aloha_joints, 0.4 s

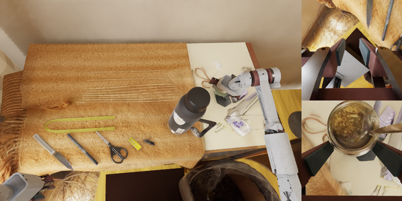R joints 162 -91 -88 -25 -18 76 39, 801 -370 62, 35 -27 -90, -62 -79 0, 73. L joints -116 -94 114 -118 -12 143 -77, 446 309 150, 0 0 -100, 70 -72 0, 29. Camera 448 50 779, 40 -11 -91, -8 -99 9
[-2.031, -1.639, 1.984, -2.059, -0.212, 2.493, -1.341, 0.37, 2.819, -1.580, -1.537, -0.434, -0.317, 1.324, 0.681, 0.93]

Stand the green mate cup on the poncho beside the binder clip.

[-2.031, -1.639, 1.984, -2.059, -0.212, 2.493, -1.341, 0.38, 2.636, -1.580, -1.537, -0.972, -0.328, 1.670, 0.631, 0.41]
